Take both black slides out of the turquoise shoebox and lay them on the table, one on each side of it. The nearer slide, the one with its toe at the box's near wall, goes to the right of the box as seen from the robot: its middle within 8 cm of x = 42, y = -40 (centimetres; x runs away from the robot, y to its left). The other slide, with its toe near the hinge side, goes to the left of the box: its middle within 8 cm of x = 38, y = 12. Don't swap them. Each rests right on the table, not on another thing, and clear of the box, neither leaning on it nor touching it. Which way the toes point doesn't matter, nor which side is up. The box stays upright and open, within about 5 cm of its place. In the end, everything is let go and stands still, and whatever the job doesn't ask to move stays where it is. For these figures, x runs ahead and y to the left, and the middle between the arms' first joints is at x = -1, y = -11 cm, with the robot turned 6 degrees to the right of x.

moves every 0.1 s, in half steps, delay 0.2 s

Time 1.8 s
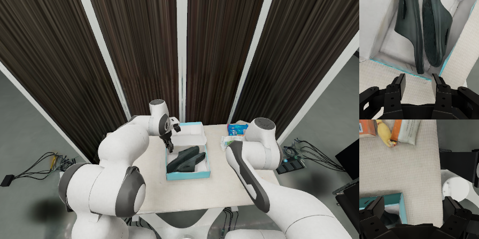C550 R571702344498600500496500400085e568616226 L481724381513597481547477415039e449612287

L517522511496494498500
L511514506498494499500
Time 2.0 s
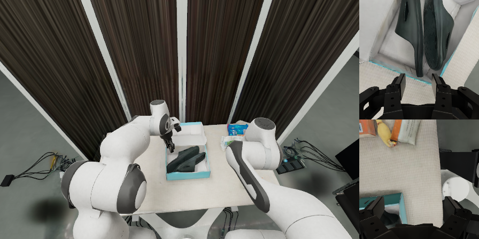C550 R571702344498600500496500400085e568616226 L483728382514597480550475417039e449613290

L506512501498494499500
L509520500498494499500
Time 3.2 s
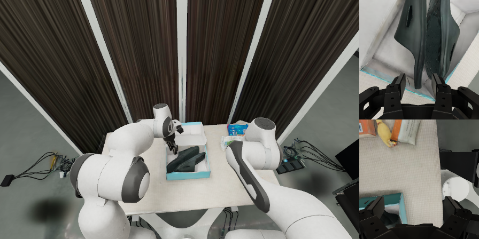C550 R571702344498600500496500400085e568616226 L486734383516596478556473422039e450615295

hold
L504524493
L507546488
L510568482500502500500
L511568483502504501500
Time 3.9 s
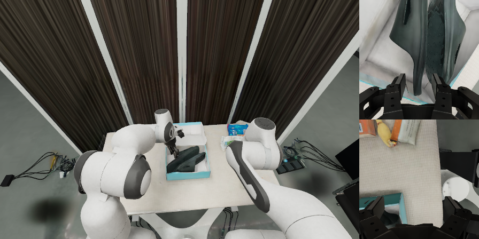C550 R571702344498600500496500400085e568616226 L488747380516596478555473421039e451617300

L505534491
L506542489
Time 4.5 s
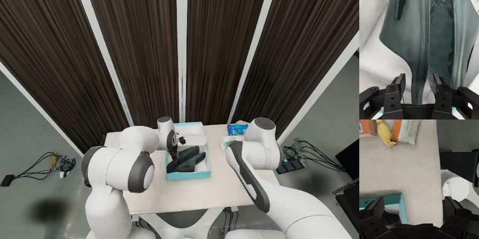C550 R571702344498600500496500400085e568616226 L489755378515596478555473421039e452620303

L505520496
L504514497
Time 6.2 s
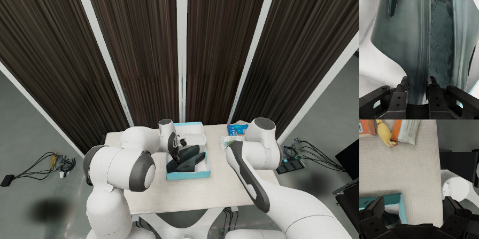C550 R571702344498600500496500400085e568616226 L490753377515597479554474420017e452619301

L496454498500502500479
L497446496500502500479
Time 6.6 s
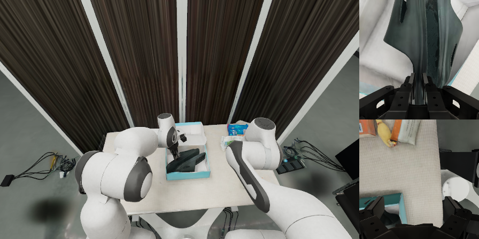C550 R571702344498600500496500400085e568616226 L490740377515597479553474419002e451615293

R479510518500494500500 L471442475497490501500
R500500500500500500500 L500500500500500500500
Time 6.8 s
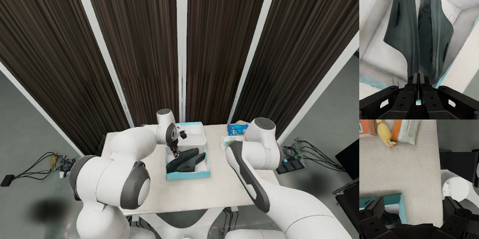C550 R570702344498600500498500400085e569616227 L488732375515597479556474421001e450613288

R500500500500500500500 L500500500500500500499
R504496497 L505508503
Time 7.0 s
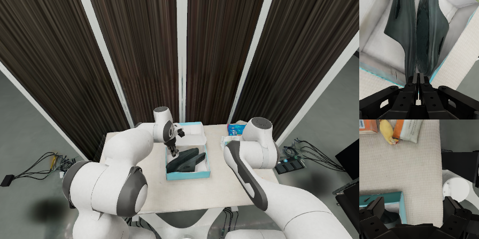C550 R569703345498600499498499400085e569616227 L488731375515597479556474421001e450613288

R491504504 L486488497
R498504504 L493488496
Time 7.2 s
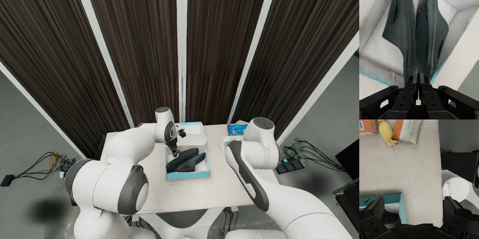C550 R569702344499600500499500400085e569616227 L488733375515596478557473422001e450613288

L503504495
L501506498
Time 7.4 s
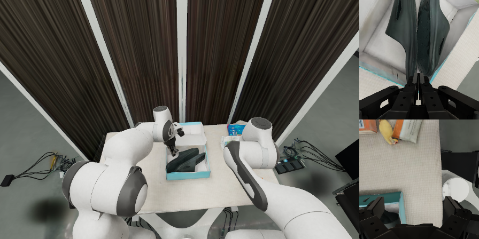C550 R569703345499600500499500400085e569616227 L487731375515596479557474422001e450612287

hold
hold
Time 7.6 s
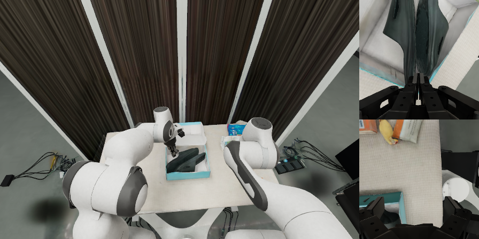C550 R569703345499600500499500400085e569616227 L487732375515596479557474422001e450612287

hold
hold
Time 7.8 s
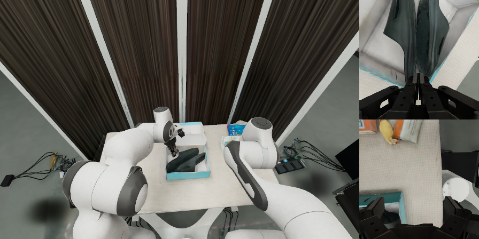C550 R569703345499600500499500400085e569616227 L487731375515596479557474422001e450612287

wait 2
L501508507495502504536
L503516515492502510536
L505514516493502508533
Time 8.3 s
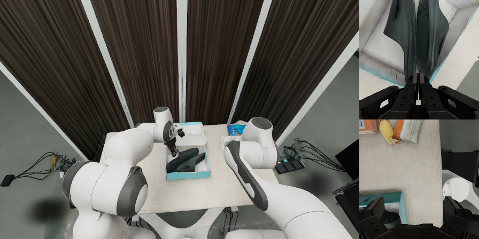C550 R569703345499600500499500400085e569616227 L487732375513596477557474422009e450613289

L506512515494502506525
L502508508494502506516
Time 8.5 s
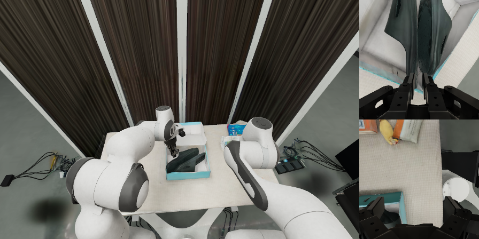C550 R569703345499600500499500400085e569616227 L488734377511596475557473422021e451614291

L502512513494502506508
L506510510
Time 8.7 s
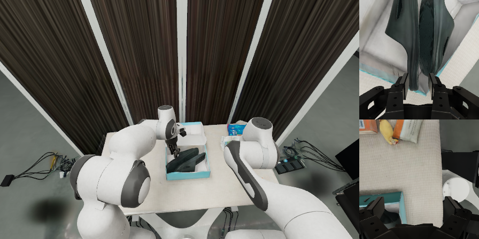C550 R569703345499600500499500400085e569616227 L487734377509596473557473422037e451615294

L502508508498502504500
L502506508497502505500
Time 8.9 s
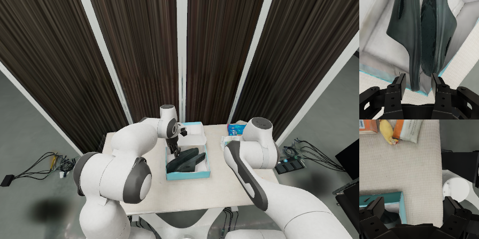C550 R569703345499600500499500400085e569616227 L488736378507596472557473422038e452616296

L505510512494502506500
L505514512494502506500
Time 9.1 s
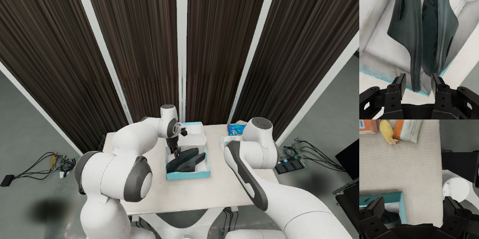C550 R569703345499600500499500400085e569616227 L488736379505595471557473422038e452617298

L501506507
hold
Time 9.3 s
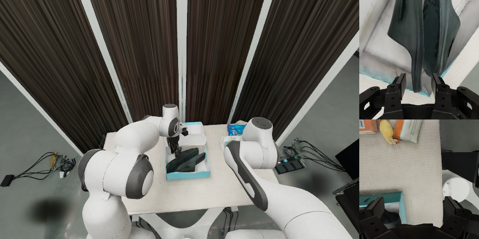C550 R569703345499600500499500400085e569616227 L488737380503595469557473422038e452618300

hold
hold
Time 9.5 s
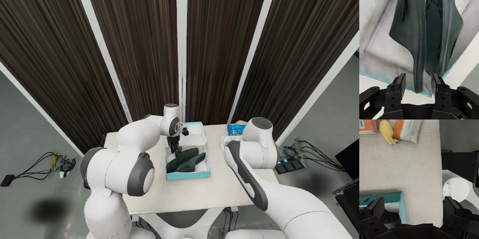C550 R569703345499600500499500400085e569616227 L488737380502595469557473422038e453618301

hold
hold
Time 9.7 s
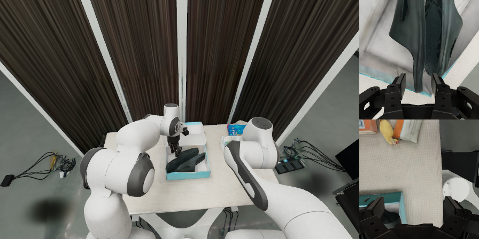C550 R569703345499600500499500400085e569616227 L488737380502595469557473422038e453618301

L505520498
L507538495497498501500
L510558490
L508556489499498502500
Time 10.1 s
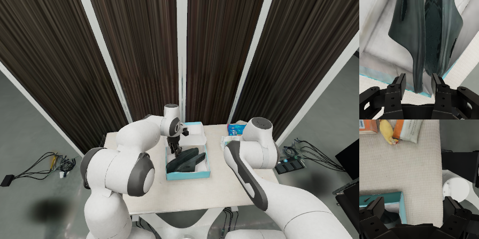C550 R569703345499600500499500400085e569616227 L489742379502595468557472423038e453620303

L504532493
L499524493
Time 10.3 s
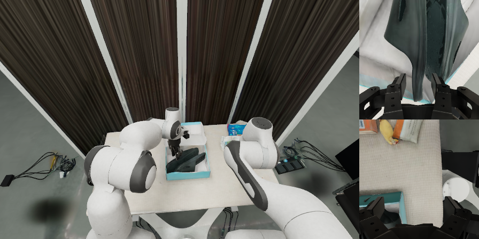C550 R569703345499600500499500400085e569616227 L490747378502594467558472423038e454620304

L498524495
L499532493
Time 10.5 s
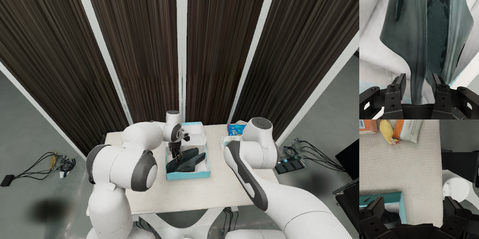C550 R569703345499600500499500400085e569616227 L490749377502595467558472423038e454621305

L502522496
L501512498
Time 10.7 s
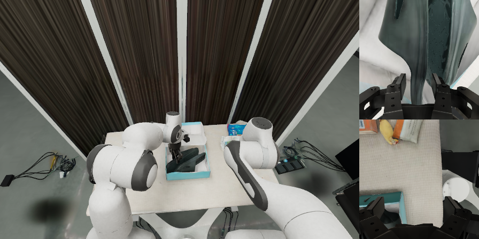C550 R569703345499600500499500400085e569616227 L490753376502594467558472424038e454622306

L499512497
L500516496
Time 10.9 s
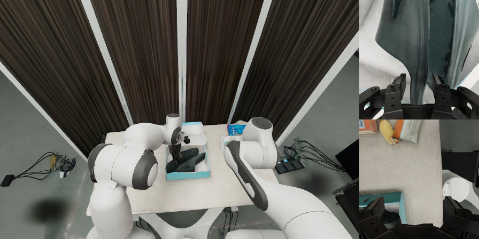C550 R569703345499600500499500400085e569616227 L490753376502594467558472424038e455622307

L499518497
L500510500
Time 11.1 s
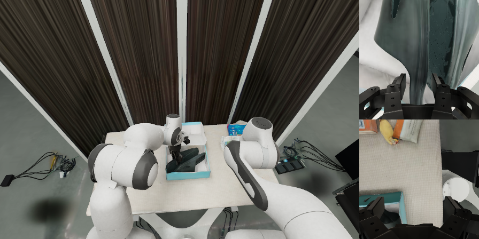C550 R569703345499600500499500400085e569616227 L490755375502594467558472423038e455622307

L500510500
L501512498
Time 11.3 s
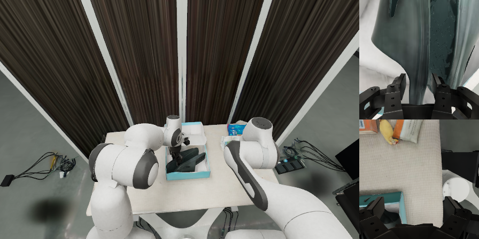C550 R569703345499600500499500400085e569616227 L490756375502594467558472424038e455622307

L499512497
L500508500502500501463
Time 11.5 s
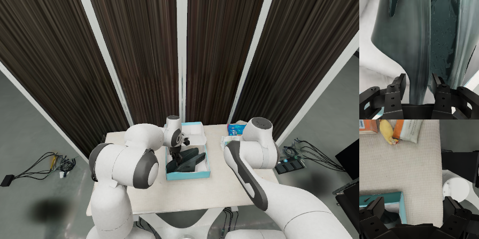C550 R569703345499600500499500400085e569616227 L490757374502594467558472423038e455623308

L499500502502502501463
L499500502500502500466
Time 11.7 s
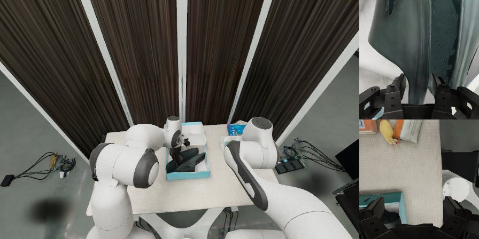C550 R569703345499600500499500400085e569616227 L490758374502595467558473423034e455623308

L500500500500500500475
L500500500500500500481
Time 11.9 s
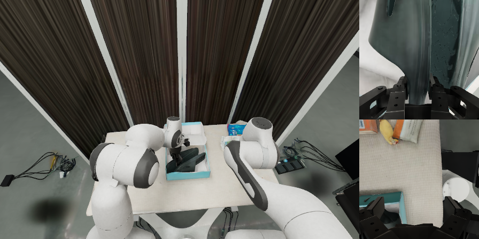C550 R569703345499600500499500400085e569616227 L490758374501595468558473423018e455623308

L500500500500500500482
L500500500500500500483
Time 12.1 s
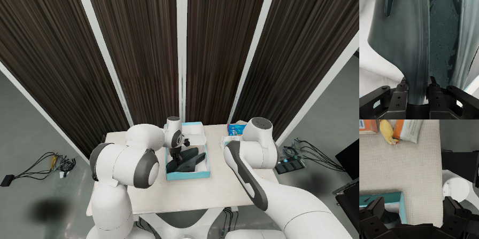C550 R569703345499600500499500400085e569616227 L490758374501595468558473423017e455623308

L504492502500500500483
L505482503
L507466504
L507454504
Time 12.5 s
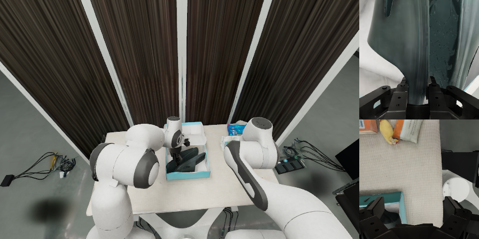C550 R569703345499600500499500400085e569616227 L490757375501595468558473423017e455622307

L505442503
L504436500
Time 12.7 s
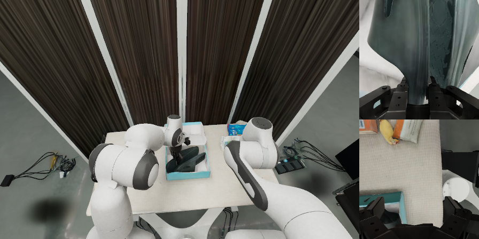C550 R569703345499600500499500400085e569616227 L491751375501595468558473423017e455621305

L501428498
L501426498
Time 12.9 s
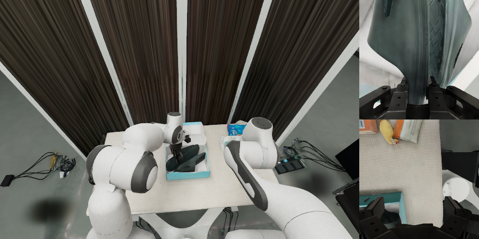C550 R569703345499600500499500400085e569616227 L491746375501595468558473423017e454619302

L501444498
R491504509500496500500 L489448492498496499490
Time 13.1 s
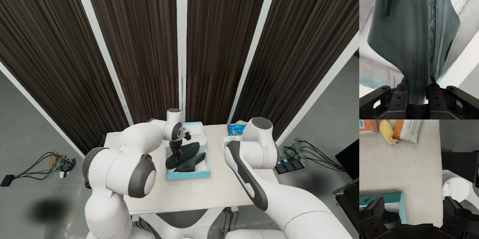C550 R569703345499600500499500400085e569616227 L491738375501595468558473423017e454617299

R481508517500494500500 L478448481498490499490
R480508516 L477454483500492500490
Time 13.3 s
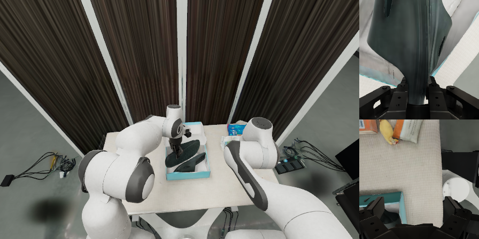C550 R568703346499600500501500400085e569615228 L490732374502595467559473424017e453615295

R475510521500494500494 L470460476498490499490
R469512527502490501494 L463474468496486498490
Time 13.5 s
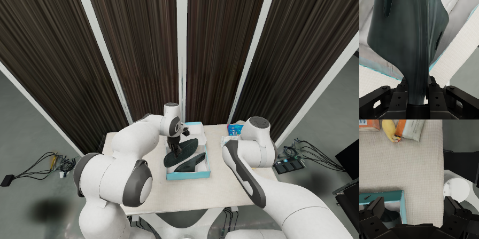C550 R566704348499600500502500400084e569614230 L487726372503595468562473426017e452614291

R460518535502488501493 L445476463496480495490
R462520536500488500500 L442474459497480494490
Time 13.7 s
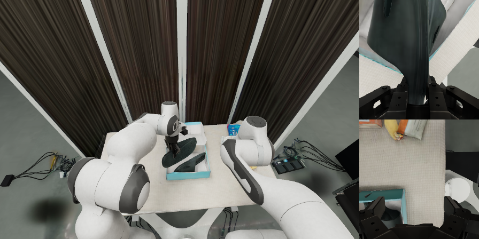C550 R564705350498600500506500400079e569613233 L484725370504594466565472430017e450612287

R464516533500488500495 L448486458493480492490
R462516532502488501500 L447494459493478492490
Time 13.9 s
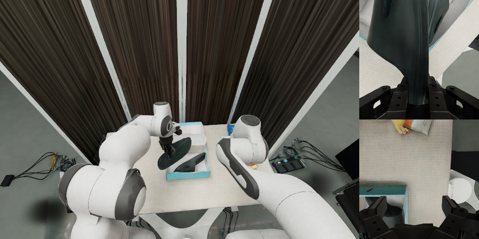C550 R559708354498600500511500401076e569611239 L476722365510593465571469437017e448611281

R462518532502488501494 L444496460492478489490
R464520533502490501500 L444494460492480489490
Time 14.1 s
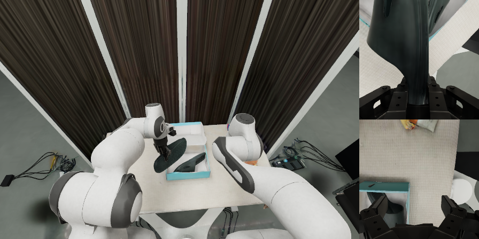C550 R555710358498600501516501401073e569610244 L470722361516592464575465444017e446610277

R463518534500490500495 L444496460492478486490
R463520534500488500500 L445500463492478486490
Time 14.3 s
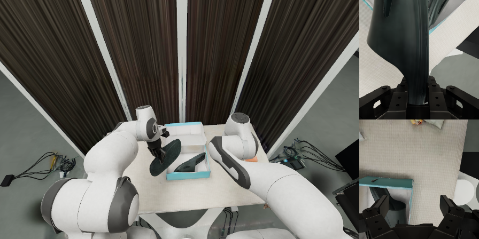C550 R552711360498600501519501402070e569610247 L466721357521590463577461450017e445609274

R462520532500488500500 L443506462491478484490
R464522533502488501500 L444512465491478484490
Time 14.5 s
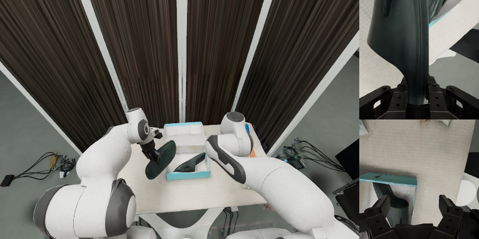C550 R548713364498600501523501403068e568609252 L460721354529588462579456458017e444609272

R465522531502488501495 L449522468492478482490
R465522531502488501495 L451530469492480482490
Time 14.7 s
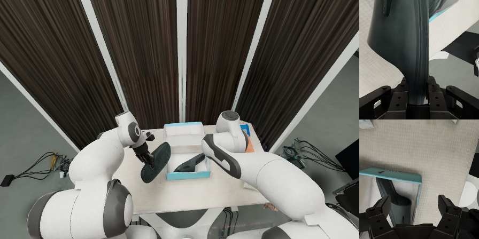C550 R544716368497600501528502404067e567609258 L452723349539584461580448469017e442609271

R465524531500488500493 L457540474494482483490
R465524531500488500500 L460546478494484483490
